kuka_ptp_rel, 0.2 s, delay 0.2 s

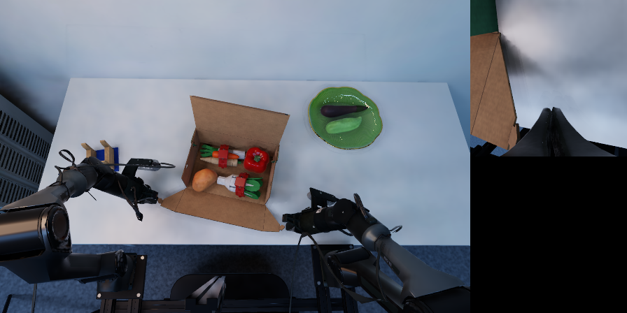R joints 11 65 -12 39 40 -9, 103 -178 39, 0 43 -90, -16 -89 -43, 0. L joints 10 91 -31 -38 49 53, 186 225 36, -9 -45 -89, 22 86 -46, 0. Camera -2 -2 863, 36 -2 -93, -1 -100 2

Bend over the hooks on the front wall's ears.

R: PTP_REL {A1 0.65, A2 0.00, A3 -0.28, A4 -0.54, A5 -0.39, A6 0.96}
L: PTP_REL {A1 0.06, A2 -0.02, A3 -0.06, A4 0.08, A5 0.10, A6 -0.04}
